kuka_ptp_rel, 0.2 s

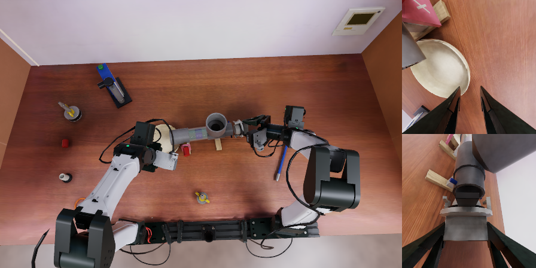R joints -10 104 48 -7 -58 -114, 366 -163 78, 38 80 -47, 68 10 73, 54. L joints -13 82 46 -40 1 93, 269 189 68, 24 -6 -97, -93 26 -24, 32. Camera 37 15 903, 35 0 -94, -4 -100 -1

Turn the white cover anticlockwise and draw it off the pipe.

R: PTP_REL {A1 -0.28, A2 0.48, A3 0.92, A4 -1.62, A5 -0.13, A6 -0.65}
R: GRIP(42.6)
L: GRIP(32.2)
